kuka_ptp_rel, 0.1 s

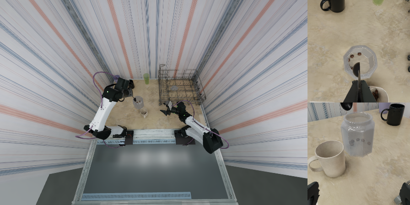R joints 26 53 18 15 -37 -12, 220 -87 178, 42 86 -28, 90 -44 -1, 80. L joints -28 74 98 -77 -15 -31, 276 205 353, 64 -4 -77, 9 -99 12, 3. Camera -167 -2 954, 49 0 -87, -1 -100 -1

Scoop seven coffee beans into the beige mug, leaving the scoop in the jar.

R: GRIP(80.4)
L: PTP_REL {A1 0.95, A2 0.48, A3 -2.43, A4 2.36, A5 0.75, A6 0.36}
L: GRIP(0.0)
